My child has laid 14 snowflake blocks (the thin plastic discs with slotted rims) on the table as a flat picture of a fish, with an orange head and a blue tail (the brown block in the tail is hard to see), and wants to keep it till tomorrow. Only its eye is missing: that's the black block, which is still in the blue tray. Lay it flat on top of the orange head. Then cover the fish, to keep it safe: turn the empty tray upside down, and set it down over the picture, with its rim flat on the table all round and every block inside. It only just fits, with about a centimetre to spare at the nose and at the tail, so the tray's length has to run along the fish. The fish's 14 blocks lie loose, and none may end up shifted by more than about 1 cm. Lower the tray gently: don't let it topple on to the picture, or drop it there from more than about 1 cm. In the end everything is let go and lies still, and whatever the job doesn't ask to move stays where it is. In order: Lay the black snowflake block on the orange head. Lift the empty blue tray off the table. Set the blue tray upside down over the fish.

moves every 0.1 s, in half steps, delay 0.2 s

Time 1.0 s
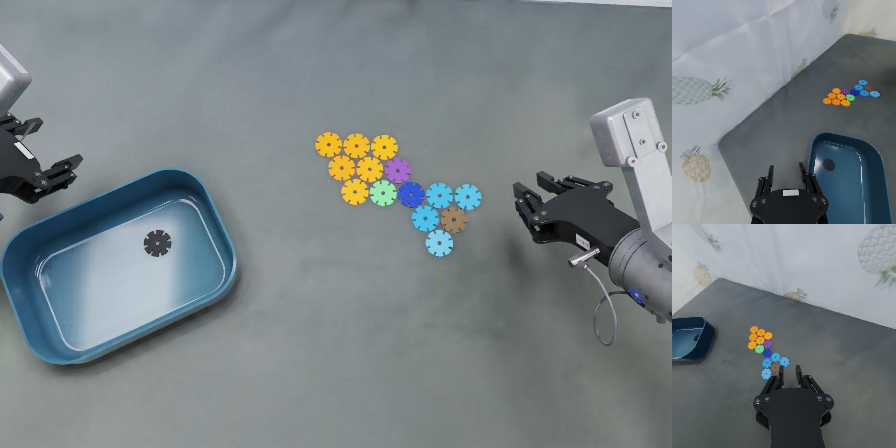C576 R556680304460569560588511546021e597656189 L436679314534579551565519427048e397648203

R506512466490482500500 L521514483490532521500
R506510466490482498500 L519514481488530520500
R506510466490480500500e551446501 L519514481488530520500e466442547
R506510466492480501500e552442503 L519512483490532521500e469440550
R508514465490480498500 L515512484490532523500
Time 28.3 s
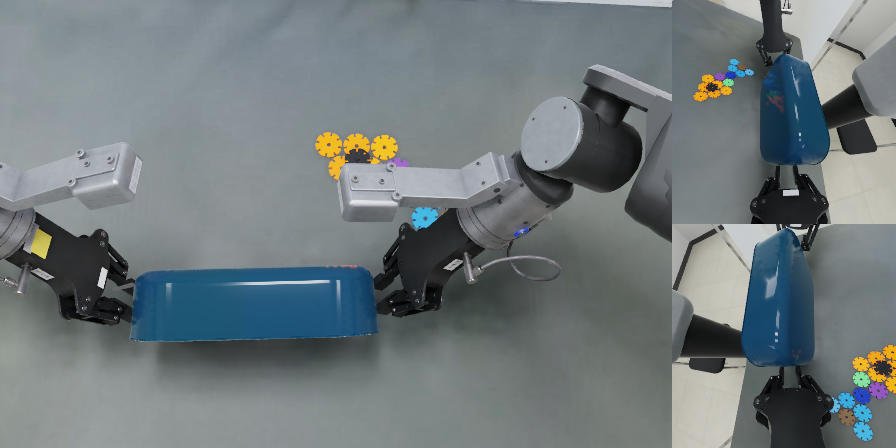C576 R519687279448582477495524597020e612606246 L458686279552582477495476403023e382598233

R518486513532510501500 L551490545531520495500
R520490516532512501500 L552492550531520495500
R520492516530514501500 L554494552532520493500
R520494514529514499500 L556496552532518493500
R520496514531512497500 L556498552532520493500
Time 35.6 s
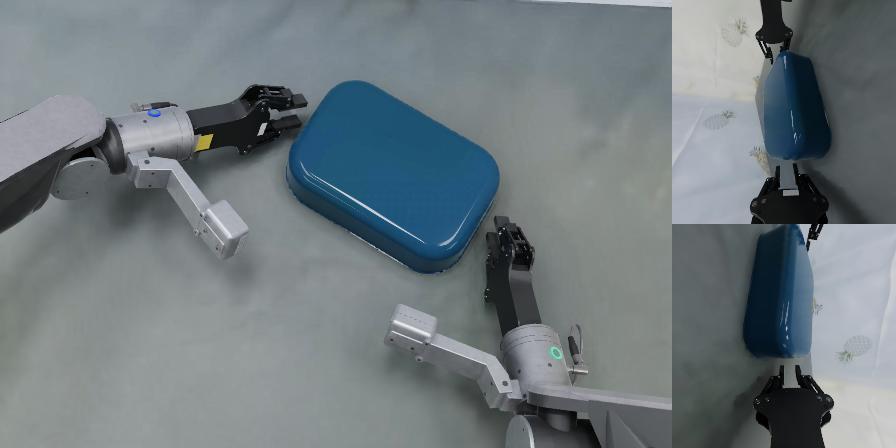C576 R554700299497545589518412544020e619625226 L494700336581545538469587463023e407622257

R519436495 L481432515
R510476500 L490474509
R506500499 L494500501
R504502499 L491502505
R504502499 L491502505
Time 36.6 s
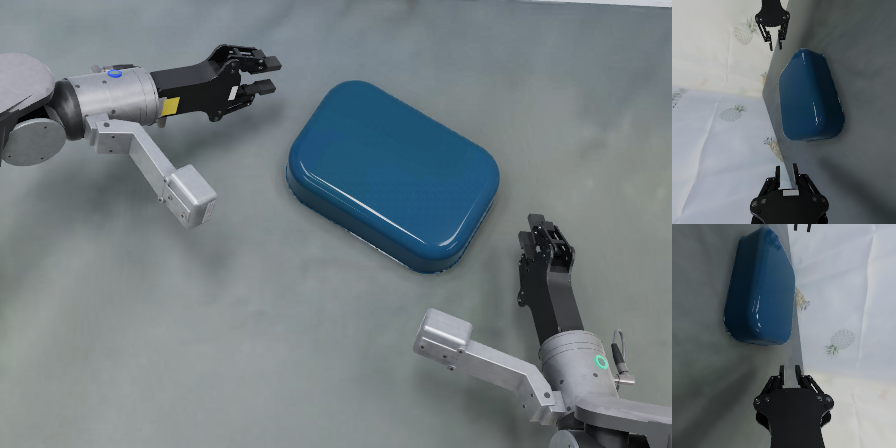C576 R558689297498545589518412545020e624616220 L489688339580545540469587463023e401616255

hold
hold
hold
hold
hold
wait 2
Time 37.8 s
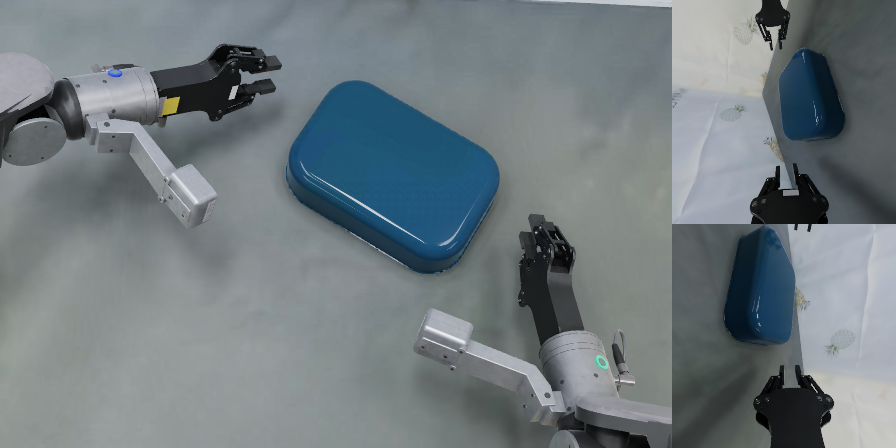C576 R558689297498545589518412545020e624616220 L489688339580545540469587463023e401617255

hold
hold
hold
hold
hold
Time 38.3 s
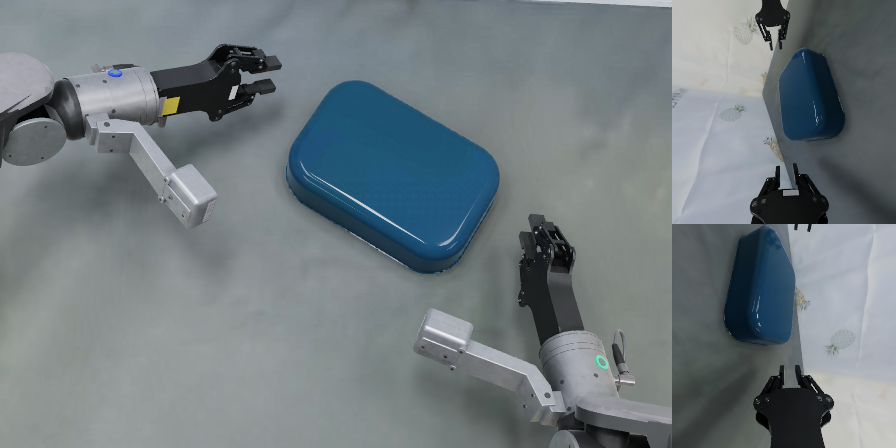C576 R558689297498545589518412545020e624616220 L489688339580545540469587463023e401617255

done
